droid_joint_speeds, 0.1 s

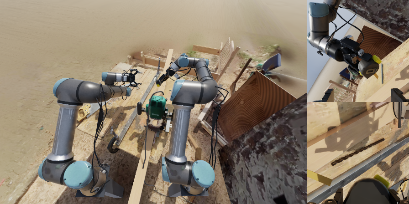R joints 81 -41 51 -72 -51 -69, 735 -118 161, -26 67 -69, -67 39 63, 69. L joints 77 -39 82 -195 -153 -97, 732 35 213, 20 -95 -22, -56 7 -83, 87. Camera -127 -39 923, 64 -2 -77, -1 -100 2

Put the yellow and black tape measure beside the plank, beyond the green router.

[0.06, -0.04, 0.03, -0.15, -0.38, 0.14, 0.66, 0.00, 0.00, 0.00, 0.01, 0.00, 0.00, 0.00]
